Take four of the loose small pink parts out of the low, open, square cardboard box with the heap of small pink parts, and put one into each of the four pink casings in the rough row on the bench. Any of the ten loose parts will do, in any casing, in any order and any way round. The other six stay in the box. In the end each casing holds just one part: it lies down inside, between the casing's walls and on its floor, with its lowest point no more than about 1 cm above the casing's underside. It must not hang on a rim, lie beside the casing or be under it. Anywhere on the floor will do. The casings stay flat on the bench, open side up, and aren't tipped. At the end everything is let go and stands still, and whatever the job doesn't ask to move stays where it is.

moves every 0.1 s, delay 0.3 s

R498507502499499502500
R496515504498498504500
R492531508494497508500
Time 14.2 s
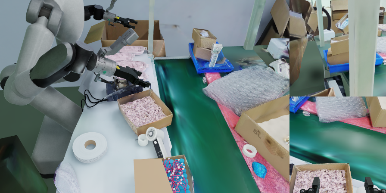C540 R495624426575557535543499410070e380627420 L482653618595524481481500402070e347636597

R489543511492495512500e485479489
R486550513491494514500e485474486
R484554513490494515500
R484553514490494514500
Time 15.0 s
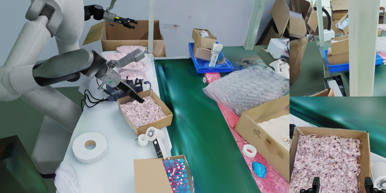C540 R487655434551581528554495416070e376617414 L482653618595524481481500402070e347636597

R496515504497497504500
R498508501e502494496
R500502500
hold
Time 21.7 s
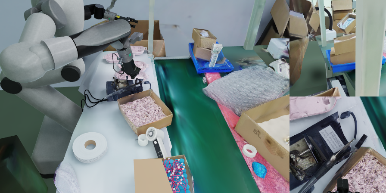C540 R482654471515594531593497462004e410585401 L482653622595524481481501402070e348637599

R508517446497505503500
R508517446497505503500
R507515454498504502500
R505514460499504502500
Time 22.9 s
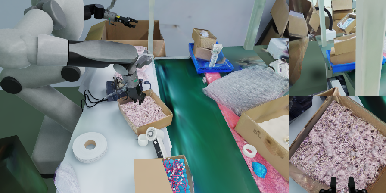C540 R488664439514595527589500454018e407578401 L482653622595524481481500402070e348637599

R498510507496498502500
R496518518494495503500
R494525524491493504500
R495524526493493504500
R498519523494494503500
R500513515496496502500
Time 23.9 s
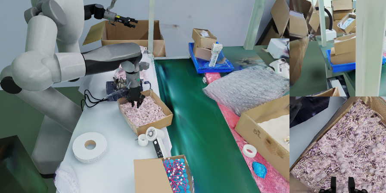C540 R485678448504599510594500466018e415597404 L482653622595524481481500402070e348637599

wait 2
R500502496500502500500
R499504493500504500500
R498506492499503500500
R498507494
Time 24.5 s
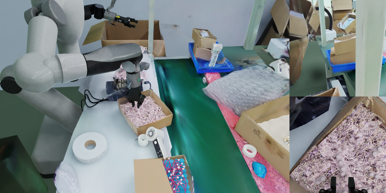C540 R486679448504599510593500464018e415597404 L482653622595524481481500402070e348637599

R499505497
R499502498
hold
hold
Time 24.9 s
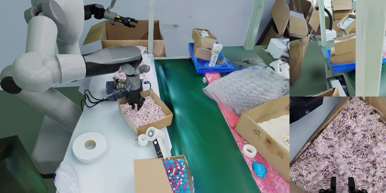C540 R485681446504599509593499462018e414597404 L482653622595524481481500402070e348637599

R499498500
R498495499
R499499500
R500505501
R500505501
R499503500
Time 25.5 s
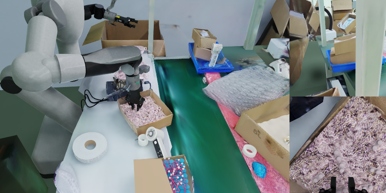C540 R485680446504599509593499463018e414597404 L482653622595524481481500402070e348637599

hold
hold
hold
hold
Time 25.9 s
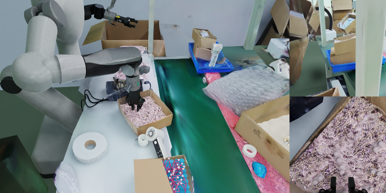C540 R485681446504600509592500462020e415598404 L482653622595524481481500402070e348637599

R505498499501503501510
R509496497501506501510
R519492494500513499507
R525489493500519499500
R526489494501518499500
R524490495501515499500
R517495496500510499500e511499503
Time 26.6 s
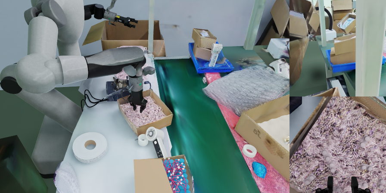C540 R490679443504600508585501447028e417600405 L482653622595524481481500402070e348637599

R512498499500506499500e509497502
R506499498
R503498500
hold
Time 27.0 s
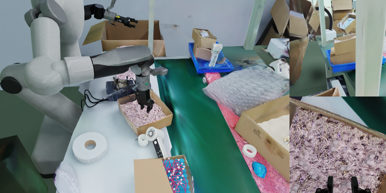C540 R497677441507599508575500434028e420602407 L482653622595524481481500402070e348637599

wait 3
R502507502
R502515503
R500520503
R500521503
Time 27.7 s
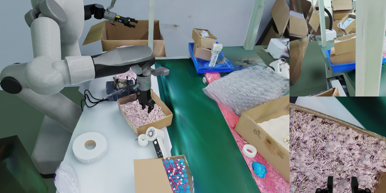C540 R499679441508599508575499433028e421603408 L482653622595524481481500402070e348637599

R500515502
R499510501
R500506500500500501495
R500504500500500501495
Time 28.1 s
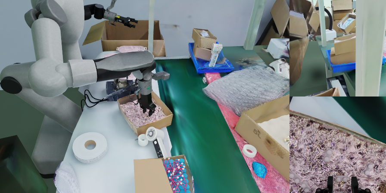C540 R499685442507599508575500434028e422605409 L482653622595524481481500402070e348637599

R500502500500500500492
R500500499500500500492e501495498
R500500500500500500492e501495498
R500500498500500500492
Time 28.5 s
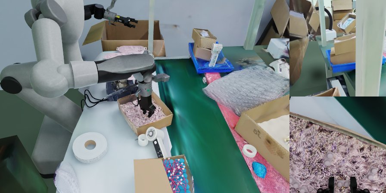C540 R499686442507599508575500433022e423606409 L482653622595524481481500402070e348637599

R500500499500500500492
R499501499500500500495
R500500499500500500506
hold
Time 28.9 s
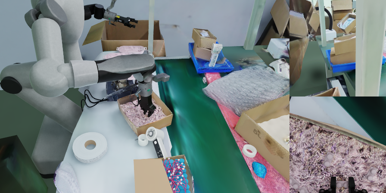C540 R499686443507599508575501434018e423605409 L482653622595524481481500402070e348637599

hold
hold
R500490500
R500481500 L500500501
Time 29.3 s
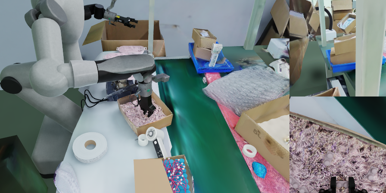C540 R499686442506599508575501434019e423605409 L482653622595524481481500402070e348637600

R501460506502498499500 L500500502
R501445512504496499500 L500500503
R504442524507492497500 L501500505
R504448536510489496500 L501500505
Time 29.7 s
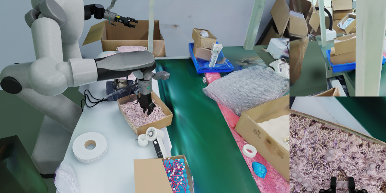C540 R498679444505599510575503434019e423602408 L482653623595524481481500402070e349637600

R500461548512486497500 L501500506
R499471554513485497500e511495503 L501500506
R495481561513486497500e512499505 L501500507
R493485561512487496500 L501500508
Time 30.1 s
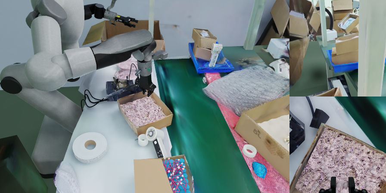C540 R498659457506597524584508446019e424597407 L482653625595524481481500402070e349637601

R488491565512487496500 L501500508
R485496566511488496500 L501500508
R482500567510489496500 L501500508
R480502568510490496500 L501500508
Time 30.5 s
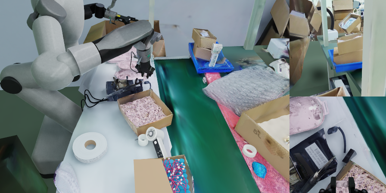C540 R495653481505591542593512464019e428599409 L483653627595524481481500402070e350637602

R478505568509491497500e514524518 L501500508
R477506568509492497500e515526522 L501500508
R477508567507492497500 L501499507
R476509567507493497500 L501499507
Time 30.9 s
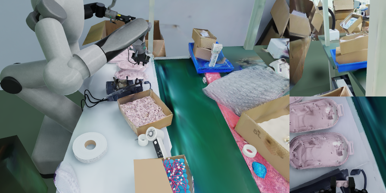C540 R489653507504584554597509478019e433608415 L483653630595524481481500402070e351637604

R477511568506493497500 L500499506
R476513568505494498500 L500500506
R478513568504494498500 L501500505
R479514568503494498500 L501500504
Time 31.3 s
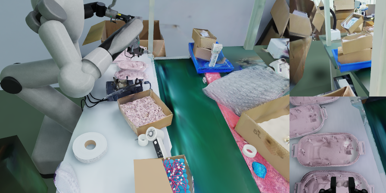C540 R482657533504579561599505487019e439619427 L483653633595524481481500402070e352637606

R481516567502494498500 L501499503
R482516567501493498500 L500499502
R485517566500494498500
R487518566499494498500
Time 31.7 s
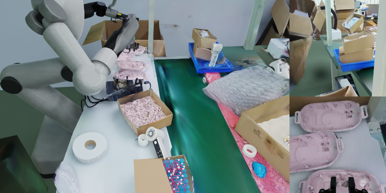C540 R475663559502577564600502494019e445629446 L484653635595525481481500402070e353637607

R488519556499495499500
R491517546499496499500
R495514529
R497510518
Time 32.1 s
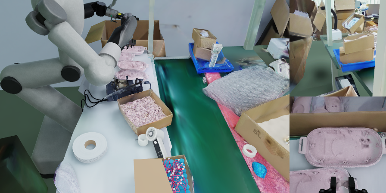C540 R470671584499577563600500502019e448633465 L484653635595524481481500402070e353637607

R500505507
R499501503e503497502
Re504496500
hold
